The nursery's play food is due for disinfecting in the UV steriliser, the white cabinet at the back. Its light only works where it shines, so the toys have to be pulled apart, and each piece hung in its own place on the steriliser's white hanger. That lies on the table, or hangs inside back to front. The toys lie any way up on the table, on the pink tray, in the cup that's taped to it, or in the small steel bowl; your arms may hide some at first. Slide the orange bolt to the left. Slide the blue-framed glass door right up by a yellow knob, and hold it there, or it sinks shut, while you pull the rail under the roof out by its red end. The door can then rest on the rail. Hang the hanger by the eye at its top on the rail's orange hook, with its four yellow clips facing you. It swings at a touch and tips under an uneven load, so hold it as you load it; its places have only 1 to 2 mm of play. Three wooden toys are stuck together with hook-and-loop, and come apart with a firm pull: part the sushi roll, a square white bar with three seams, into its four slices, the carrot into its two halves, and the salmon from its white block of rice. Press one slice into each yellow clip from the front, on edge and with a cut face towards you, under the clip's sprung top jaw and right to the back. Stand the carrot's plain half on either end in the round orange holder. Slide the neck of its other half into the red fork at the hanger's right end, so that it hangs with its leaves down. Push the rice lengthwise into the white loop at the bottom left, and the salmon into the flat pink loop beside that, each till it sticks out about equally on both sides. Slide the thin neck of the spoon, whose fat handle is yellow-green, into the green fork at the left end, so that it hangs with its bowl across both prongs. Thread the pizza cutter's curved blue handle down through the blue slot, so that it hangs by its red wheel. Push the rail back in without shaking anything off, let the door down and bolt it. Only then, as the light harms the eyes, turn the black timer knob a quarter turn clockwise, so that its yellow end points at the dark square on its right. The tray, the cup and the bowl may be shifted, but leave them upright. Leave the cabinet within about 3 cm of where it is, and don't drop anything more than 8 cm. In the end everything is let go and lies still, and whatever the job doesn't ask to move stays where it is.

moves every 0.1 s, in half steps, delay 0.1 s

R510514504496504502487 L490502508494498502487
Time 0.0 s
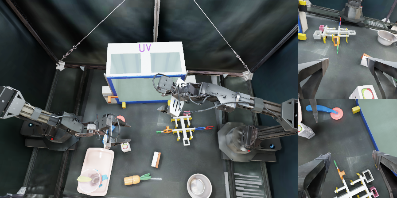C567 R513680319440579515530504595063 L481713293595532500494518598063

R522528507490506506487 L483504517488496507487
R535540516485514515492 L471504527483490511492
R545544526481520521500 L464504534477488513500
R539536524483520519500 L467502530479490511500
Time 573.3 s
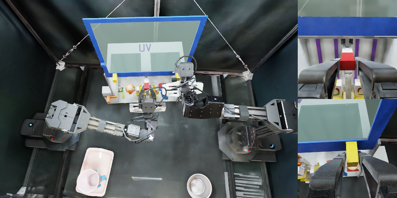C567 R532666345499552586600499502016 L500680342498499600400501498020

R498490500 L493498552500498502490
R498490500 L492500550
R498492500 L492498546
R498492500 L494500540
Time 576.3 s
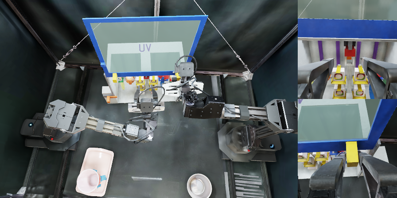C567 R532666345499552586600499502016 L499679339497499600400503497044

R498496500 L507508478
R498496500 L505508484
L505510488
R498496500 L506508490
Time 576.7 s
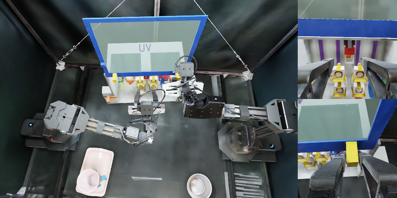C567 R532666345499552586600499502016 L499679337497499600400502497044

R498496498 L506508490
L504508490
R498496500 L504510490
L506508492
L506508490
R498496500 L506508492
L504508492
R498496500 L504506492
R498496500 L504508492
R498496500 L504508494
R498496500 L504506496
R498496500 L504506494
R498496500 L502504496
L502506494
L504504494
R498496500 L504506496
R498496500 L502504496
R498496500 L502504496
R498496500 L504506496
R498496500 L502506496
L502506496
L502506496
L502506494
R498496500 L502506496
R498512500 L499506484
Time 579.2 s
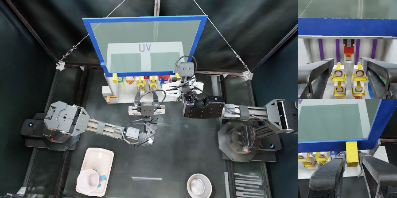C567 R532666345499552586600499502016 L499679336498499600400502498044

R498528498 L497504474498500502500
R498556498 L472514469490500500505
R498574498500498500490 L452522468484500501505
R498570498 L447520479484500499500
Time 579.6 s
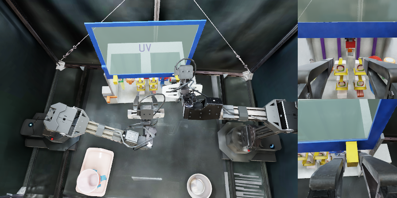C567 R532673345498552586600500502016 L496683332498503600400499498048

R500574498498498498490 L435516489480500497500
R498578496 L426526498478500497500
R500586496 L420530502474498497500
R498564496 L442520501482500499500
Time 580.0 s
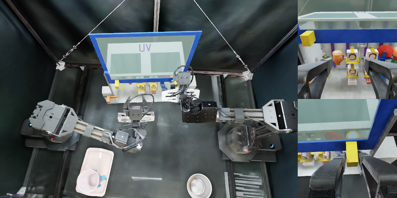C567 R532684345497552585600500503016 L485687330497516599400500497049

R498564496496500498490 L442524501482500499500
R498572494 L434532501480500499500
R498582494 L424540504478500499500
R498564496 L444528503484500499500
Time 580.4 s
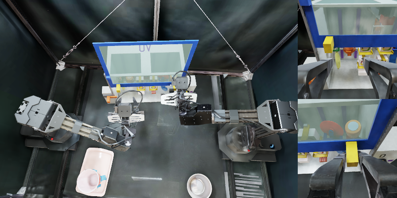C567 R532694345498553585600500503016 L474692330497527596400500497049

R500564494496498498490 L446534503484500499500
R498568492 L440542505482500499500
R498580492 L428550505478500501500
R498564492 L446536505484500501500
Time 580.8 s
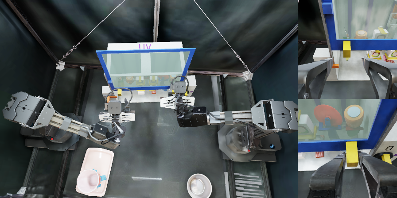C567 R532704345498554584600500503016 L465698330498538593400500497049

R498562492 L448538505484500501500
R498568492496498500490 L442548505484500501500
R498578490 L434558507480500501500
R498560490 L448544507486500501500
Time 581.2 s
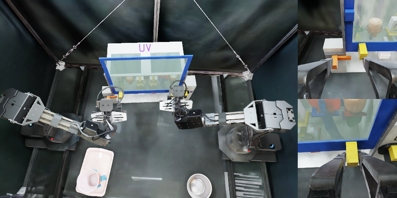C567 R532714345498555584600500502016 L456705331499547588400500499049

R498566490 L452544506486498501500
R496578490496496498490 L446550511486498503500
R495578488 L446552511486498503500
R497582488 L460538508490498502500
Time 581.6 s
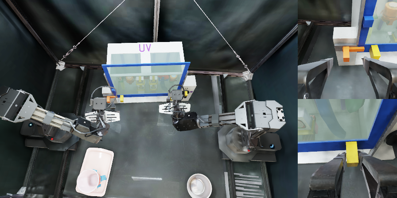C567 R532725345498556583600500502016 L448712331499555584400500499049

R495586486496496500490 L474524507
R495576488 L482516505
R495566486 L486512505
R495562484 L488510505
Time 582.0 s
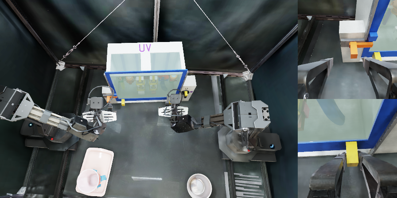C567 R532738345498557582600500502016 L446715331499557582400500499049

R495552486 L490508504
R495550484 L492506504
R500500500500500500490 L500500500500500500500
hold
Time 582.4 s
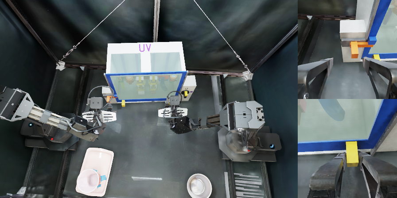C567 R532739345498556583600500503016 L446715331499557582400500499049

hold
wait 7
R500496500 L506506506
R502494500 L513510511500498500500
R502490498 L515514523
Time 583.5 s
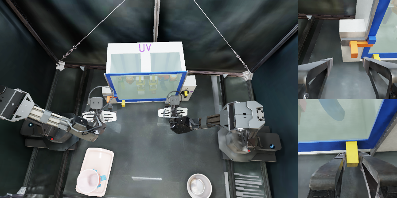C567 R532739345498556583600500503016 L447716332499557582400500500049

R504488498 L517516529500494498500
R504488498 L515514527
R504490498 L509512524
R504488498 L505510522
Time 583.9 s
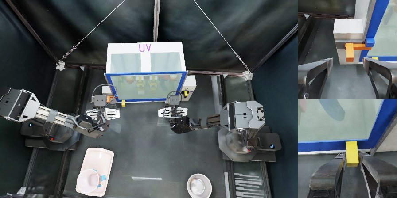C567 R532739345498556583600500503016 L449719336498557582400500497049

R504490498 L503510520
R504488496 L499510520
R504490498 L495508516
R502490496 L493510516
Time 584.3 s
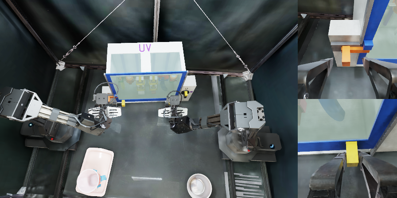C567 R532739345498556583600500503016 L450720338498557582400501497049

R504490498 L491510518
R502490498 L491510516
R502490496 L492506510
R504490498 L492504506
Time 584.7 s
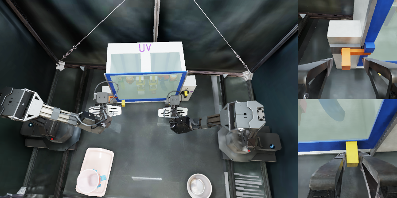C567 R532739345498556583600500503016 L450721340498557582400501497049

R504492498 L492502504
R504490498 L492502504
R504490498 L492502504
R502490496 L492502504
R504490498 L492502504
R504490496 L492502504
R502490498 L492502504
R502490498 L492502504
R502490498 L492502504
R504490498 L492502504
R502490496 L494502504
R502490498 L496500504
R504492498 L496500502
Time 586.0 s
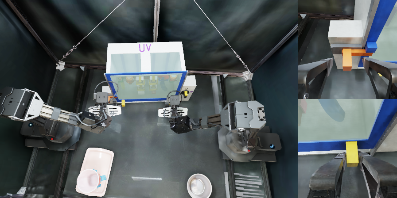C567 R532738345498556583600500503016 L449722341498557582400500497049

R504494498 L496502502
R504494498
R504494498
R502494498
R502494498
R502494498
R504494498
R504494498
R504494498
R504494498
R502496496
R502496496
R504496498
R504496498 L502498500500500500460
R502496498 L500500500500500500460
R504496498 L500500500500500500464
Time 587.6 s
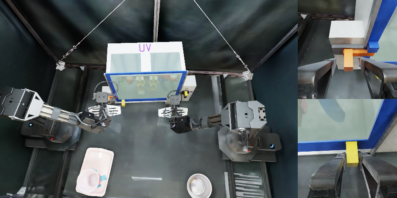C567 R532738345498556583600500503016 L449722341497557582400500497017

R504496498 L500500500500500500483
R502496498 L500500500500500500487
R502496496 L500500500502500500487
R504496498 L498500500500500500487
R502496498
R504496498 L488500499
R504496498 L478498499
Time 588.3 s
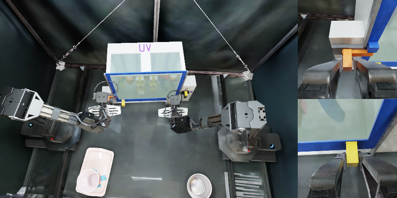C567 R532738345498556583600500503016 L449722341498557582400500497014

R504496498 L468498500
R502496496 L466498500
R504496498 L474498499
R502496498 L482498499
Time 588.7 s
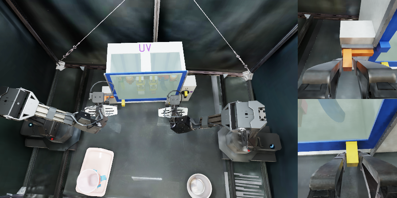C567 R532738345498556583600500503016 L444722340498557582400501497014

R504500498 L492498498
R502502496 L494498500
R502510498 L494498500
R502520498 L494498500
R502532498 L494498498
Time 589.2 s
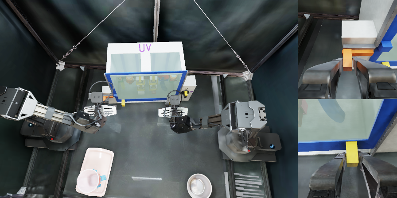C567 R532738345498556583600500503016 L444722340499557582400501498014

R502540498 L494498498
R500540498498500500490 L494498500
R502540498 L494498500
R500532498 L494498500
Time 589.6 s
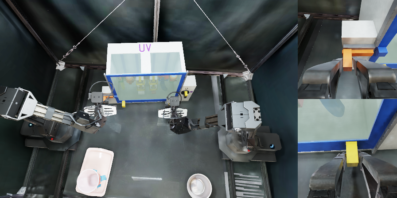C567 R532743345498556583600500503016 L444722340499557582400501498014

R502524498 L494498498
R502518498498500500530 L494498500
R502514498500500500530 L494498500
R504512498500500498524 L492498500
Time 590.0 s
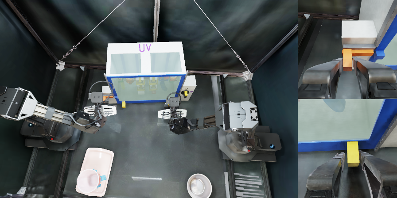C567 R531744345496557582600502504039 L444722340499557582400501498014

R508514498500502498506 L494498498
R510508492 L494498498
R509502484 L494498500
R509494476 L494498500
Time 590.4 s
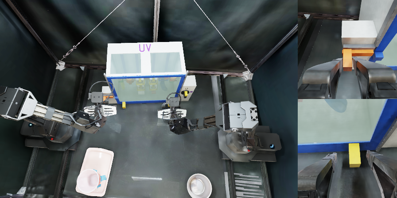C567 R531744345496556582600502504044 L444722340499557582400501498014

R509488474 L494498500
R509484474 L494498498
R511488477 L494498500
R513492481 L494498498
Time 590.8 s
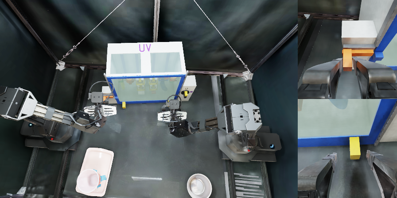C567 R531741341496556582600502504044 L444722340499557582400501498014

R513494485 L494498500
R511494487 L492498500
R509494486 L494498500
R509492486 L494498498
